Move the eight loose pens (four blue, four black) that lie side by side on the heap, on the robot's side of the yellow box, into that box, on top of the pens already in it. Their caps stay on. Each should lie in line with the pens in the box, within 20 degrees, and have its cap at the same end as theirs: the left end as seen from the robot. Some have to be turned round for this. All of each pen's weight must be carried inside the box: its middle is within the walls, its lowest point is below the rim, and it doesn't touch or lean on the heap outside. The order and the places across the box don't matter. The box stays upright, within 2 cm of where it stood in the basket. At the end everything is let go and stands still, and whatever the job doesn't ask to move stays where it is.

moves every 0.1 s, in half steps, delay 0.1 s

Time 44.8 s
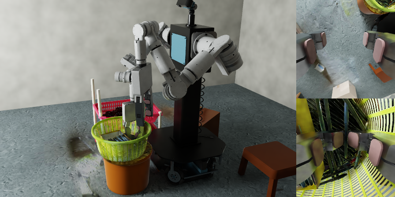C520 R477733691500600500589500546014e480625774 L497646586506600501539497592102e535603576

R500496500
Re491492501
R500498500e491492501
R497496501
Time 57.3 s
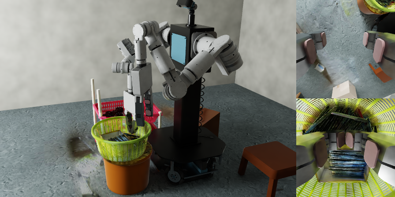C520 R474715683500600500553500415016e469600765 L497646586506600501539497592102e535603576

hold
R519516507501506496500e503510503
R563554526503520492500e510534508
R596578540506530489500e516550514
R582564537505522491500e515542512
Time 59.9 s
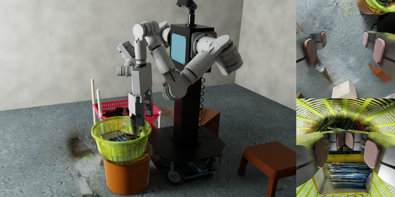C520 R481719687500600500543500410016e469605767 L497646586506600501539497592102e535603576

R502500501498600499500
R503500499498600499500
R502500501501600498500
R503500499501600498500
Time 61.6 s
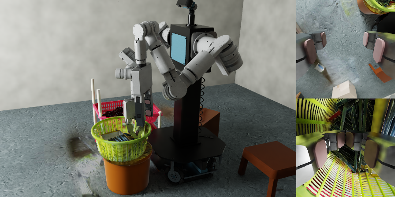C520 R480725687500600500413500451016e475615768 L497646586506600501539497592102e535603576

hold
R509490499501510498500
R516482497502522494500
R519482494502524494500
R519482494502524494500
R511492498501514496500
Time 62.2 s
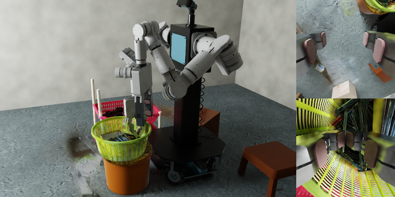C520 R483722686503600501407503464016e476614766 L497646586506600501539497592102e535603576

R504502500
R502506501
R500506500
R500506500
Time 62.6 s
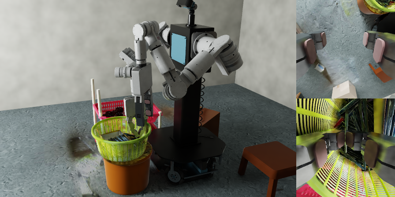C520 R484722686504600502405505468016e477614766 L497646586506600501539497592102e535603576

R500506500
R500506500
R500506500
R499504502
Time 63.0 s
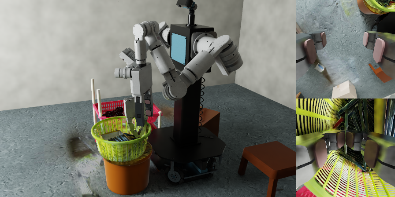C520 R484723686504600501405505468016e477614766 L497646586506600501539497592102e535603576

R499504502
R500504500
R500504500
R500504500
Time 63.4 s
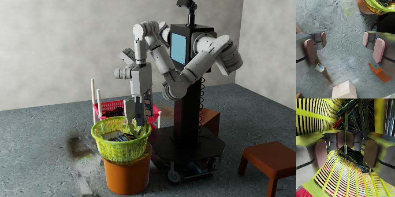C520 R484724686505600501405505468016e477615766 L497646586506600501539497592102e535603576

R500506500
R500506500
hold
hold
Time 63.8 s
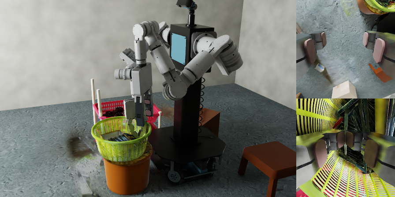C520 R484725686505600501405505468016e477615766 L497646586506600501539497592102e535603576

hold
hold
R501508503500500500512
R501516503500500500512
R502522501
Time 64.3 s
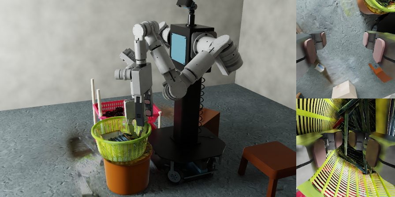C520 R484726686505600501405505468027e478615766 L497646586506600501539497592102e535603576

R500522500
R500520500
R500518500
R502514501
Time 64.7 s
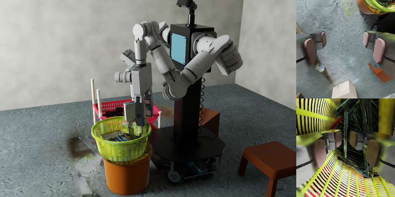C520 R484730686504600501405505468028e479616766 L497646586506600501539497592102e535603576

R502510501
R500510500500500500489
R500510500500500500485
R499506502
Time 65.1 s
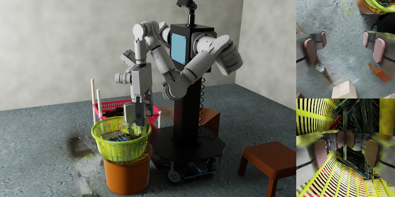C520 R483732685504600501405504468014e479617766 L497646586506600501539497592102e535603576

hold
hold
R500498500
hold
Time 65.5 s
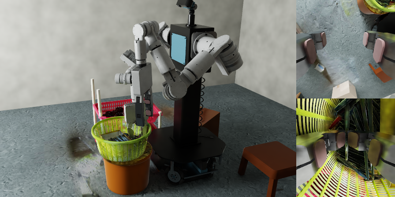C520 R484732686504600501405504468014e479617766 L497646586506600501539497592102e535603576

R500496500
hold
R500496500
R500490500
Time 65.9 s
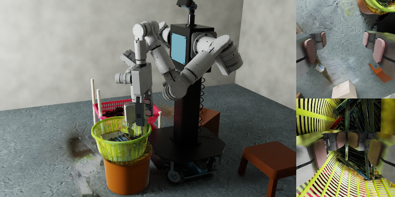C520 R484732686504600501405505468014e479617766 L497646586506600501539497592102e535603576

R500484500
R496456499499492502500
R492432497499484504500
R480430490497482503500
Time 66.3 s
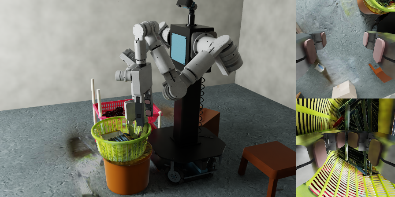C520 R484725686503600502407504464014e477615766 L497646586506600501539497592102e535603576

R472436490497482503500
R458428487499480504500
R449418481498478506500
R466450487499488504500
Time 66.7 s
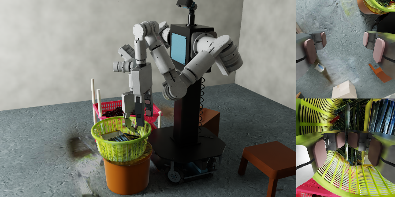C520 R477711684501600501413501450014e473608765 L497646586506600501539497592102e535603576

R491486497
hold
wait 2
R486506486497500501500e501496498
R452520457493502508500e505486487
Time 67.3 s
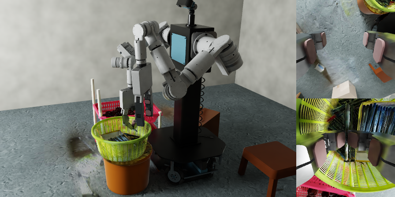C520 R474707682500600500415500448014e472604763 L497646586506600501539497592102e535603576

R412532431490502515500e510476474
R390536427489500517500e514470467
R394530441491500518500e513472471
R427518467495500513500e509480482
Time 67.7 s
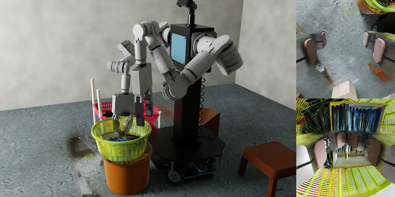C520 R456713669490599492415487449014e474600759 L497646586506600501539497592102e535603576

R473506488e503492492
R494500498
hold
hold
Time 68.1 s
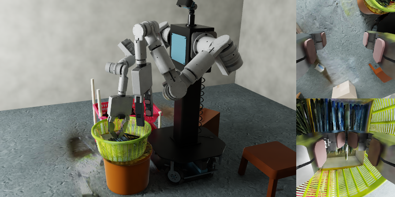C520 R449715666486599491416483449014e475598757 L497646586506600501539497592102e535603576

hold
R500512500
R500524500
R502518501500500500512
R502508501500500500512
R500500500
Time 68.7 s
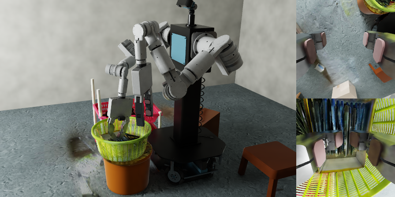C520 R449718666486599491416483449023e476599756 L497646586506600501539497592102e535603576

R500498500
R500488500
R502478501
R508466507501506498492
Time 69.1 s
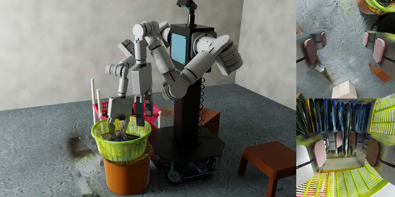C520 R450717666485599491416483448024e475598757 L497646586506600501539497592102e535603576

R515458516501514496492
R529454532500520494500
R541452545501524492500
R547450558503528491500e477516532
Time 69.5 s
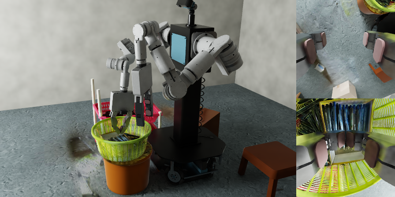C520 R455707671488599493410487459016e472598760 L497646586506600501539497592102e535603576

R552446562503530491500e479516533
R554446561502530490500
R554446563503530491500
R553446564503530491500
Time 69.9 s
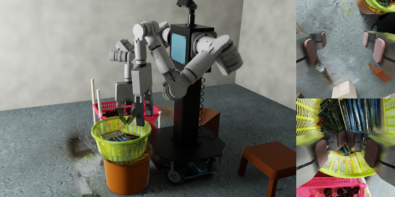C520 R466696685494600498402494480016e467601767 L497646586506600501539497592102e535603576

R554444563502530490500
R529468536500558494500
R505492508501584498500
R503500499500588500500
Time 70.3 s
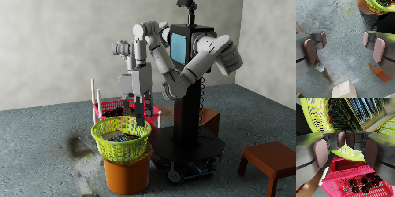C520 R474688695500600500402500519016e465604771 L497646586506600501539497592102e535603576

R503500499500588500500
R503500499500588500500
R503500499498590499500e511514498
R504500500498550499500e502504501
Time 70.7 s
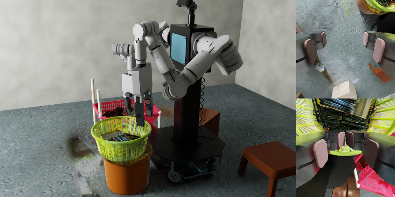C520 R474688694499600500437500578016e469608770 L497646586506600501539497592102e535603576

R500500500500508500500
hold
hold
hold
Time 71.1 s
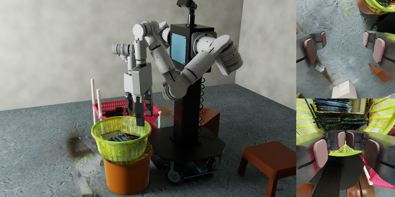C520 R475688694500600500447500585016e469609771 L497646586506600501539497592102e535603576

hold
R497534497e502510505
R485610494e507534522
R480666503e512550532
R484640515e510542529
R494564515e506518513
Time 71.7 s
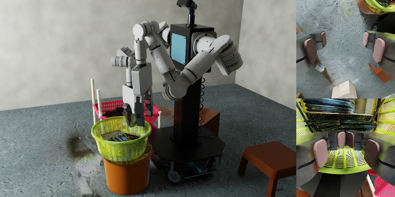C520 R472711693500600499447501585016e470615774 L497646586506600501539497592102e535603576

R500512504
hold
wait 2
R496520494e503500497
R484562486e510504491
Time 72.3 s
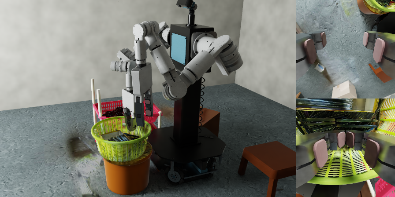C520 R471716694500600500447500585016e471617776 L497646586506600501539497592102e535603576

R474590488e513506488
R480576497e512506492
R493534502e507502494
R500508500
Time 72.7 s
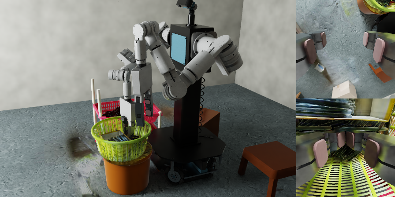C520 R467730692500600500448500585016e473618774 L497646586506600501539497592102e535603576

hold
hold
hold
R511500506
R521500512
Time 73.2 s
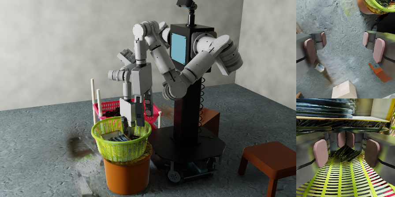C520 R467730692500600499447500585016e473618775 L497646586506600501539497592102e535603576

R524502515
R523502517
R513492511
R502484505
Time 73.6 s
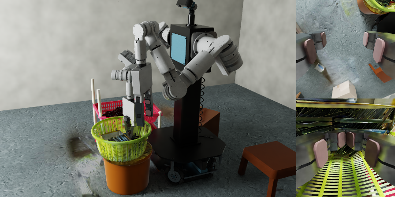C520 R471730694500600499447500585016e473620777 L497646586506600501539497592102e535603576

R489490494
R480498486
R475500487
R478498483
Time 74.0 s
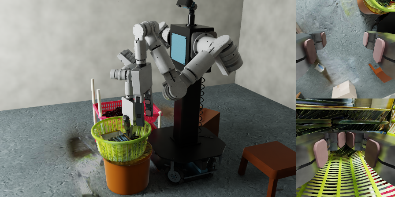C520 R469729694500600500447500585016e472619776 L497646586506600501539497592102e535603576

R486506491
R497514497
R510510508500492500500
R518504515500488500500
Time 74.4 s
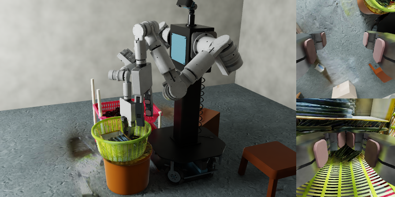C520 R467730692500600499446500584016e473618775 L497646586506600501539497592102e535603576

R520504516500488500500
R519502518500488500500
R521500518501488498500
R521502518501488498500
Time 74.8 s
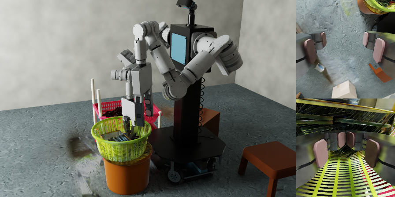C520 R471730694500600499439501579016e472620778 L497646586506600501539497592102e535603576

R511494510500492500500
R502486505
R507462505500508500500
R514440509500518500500
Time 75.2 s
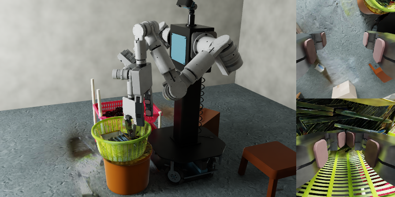C520 R474728697500600500436500577016e471620780 L497646586506600501539497592102e535603576

R514434507500520500500
R514434507500518500500
R509462505499510502500
R500490500
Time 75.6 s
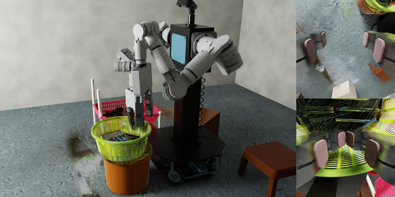C520 R477716699500600500447500585016e469618780 L497646586506600501539497592102e535603576

hold
hold
hold
R496500499
R492500499
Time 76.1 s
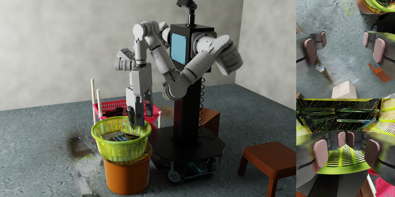C520 R477715699500600499447500585016e469618780 L497646586506600501539497592102e535603576

R492500499
R492500499
R492498497
R492498499
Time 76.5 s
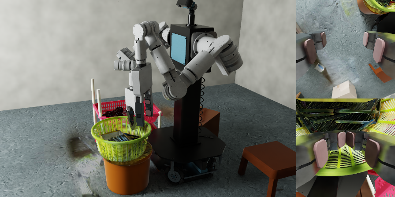C520 R476715699500600500447500585016e469618780 L497646586506600501539497592102e535603576

R492500499
R494500498
R494500498
R496500499
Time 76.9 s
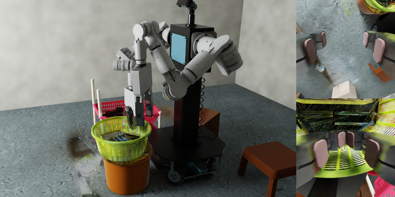C520 R474715699500600500447500585016e468617780 L497646586506600501539497592102e535603576

R496500500
R494500498
R494498498
R496498500
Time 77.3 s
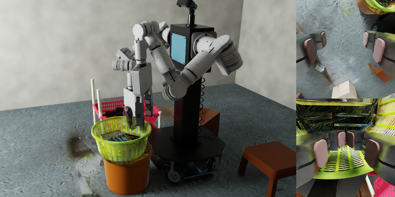C520 R473715699500600500447500585016e468617780 L497646586506600501539497592102e535603576

R496500500
R494500498
R494500498
R496500499
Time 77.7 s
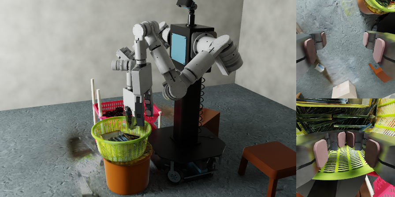C520 R472715698500600500447500585016e468617780 L497646586506600501539497592102e535603576

R498500499500544500500
R498500499500590500500
R504500501501600498500
R504500500499600497500
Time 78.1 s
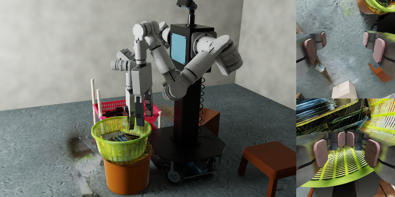C520 R471715699499600500489500599016e470619779 L497646586506600501539497592102e535603576

R503500497498600499500
R503500499500600500500
R505500498500600500500e522518491
R505500498500600500500e524518492
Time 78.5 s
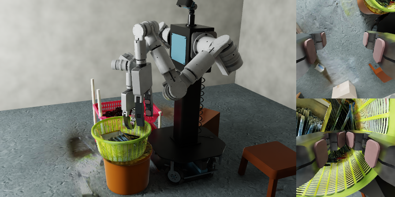C520 R471715699500600500562500578016e476625778 L497646586506600501539497592102e535603576

R503500499500556500500
R505500498499512497500
hold
hold
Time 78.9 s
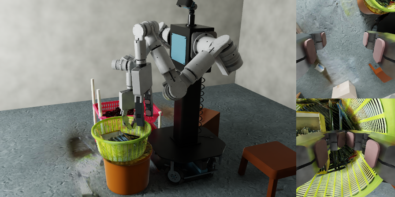C520 R471715698500600500585500552016e479627777 L497646586506600501539497592102e535603576

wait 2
R492528499499498504500e507514511
R480580501495498509500e521538529
R485590507495498507500e525544535
R497548509e515522518
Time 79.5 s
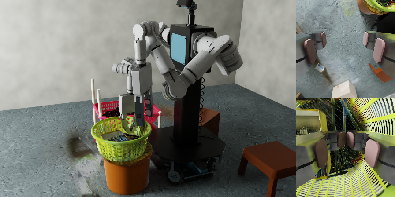C520 R469724698496600497585505553016e481630780 L497646586506600501539497592102e535603576

R500512504
hold
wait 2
R501506498e500496496
R503516499504500495500e498490489
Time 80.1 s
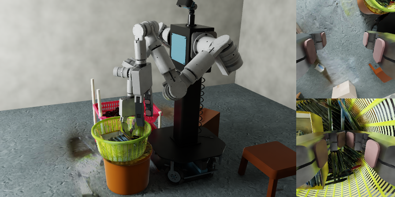C520 R468728698496600497584505553016e482633782 L497646586506600501539497592102e535603576

R502518501505500493500e497488484
R501508498e498494493
hold
hold
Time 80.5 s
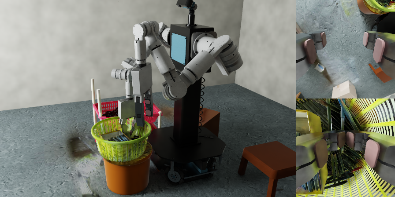C520 R468731698499600499585502553016e482631780 L497646586506600501539497592102e535603576

hold
hold
R503502497
R505504491
R514502486
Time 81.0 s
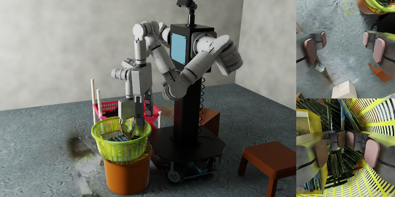C520 R468731698499600499585502553016e482631780 L497646586506600501539497592102e535603576

R521500484
R523500483
R525500484
R526500482
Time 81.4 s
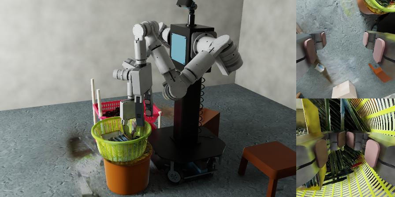C520 R472731695498600499585502553016e484631777 L497646586506600501539497592102e535603576

R523500483501500498500e503488480
R525500484e501486479
R500500500500500500500
R500500500500500500500
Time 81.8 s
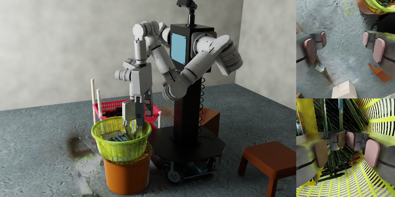C520 R476731692499600499585501553016e485630774 L497646586506600501539497592102e535603576

R504504500
R506498496
R492498505
R492500505
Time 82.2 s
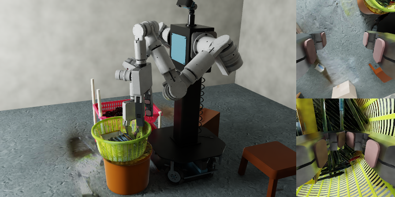C520 R476731692499600499585501553016e484630774 L497646586506600501539497592102e535603576

R497500503
R500492500
R500484500
R496448500
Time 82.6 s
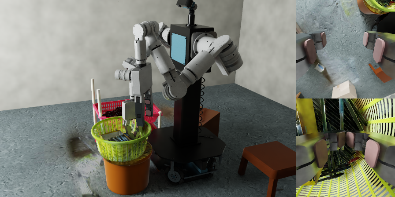C520 R476730693499600499585501553016e483629775 L497646586506600501539497592102e535603576

R494414500503500499500
R493442495
R496482494
hold
